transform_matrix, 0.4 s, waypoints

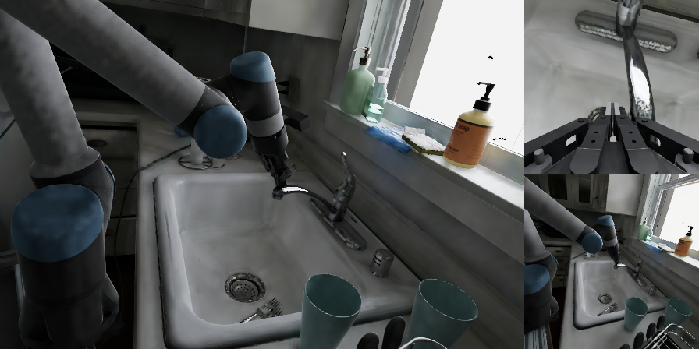R 452 13 153, 43 -1 -90, -2 -100 1, 1. Camera -38 -497 490, 59 69 -42, 80 -59 14
matrix: 0.903 -0.016 0.429 0.452 -0.013 -1.000 -0.012 0.013 0.429 0.005 -0.903 0.153; gripper: 0.001

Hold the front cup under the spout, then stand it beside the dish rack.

matrix: 0.906 -0.013 0.423 0.449 -0.011 -1.000 -0.006 0.013 0.423 0.001 -0.906 0.205; gripper: 0.041
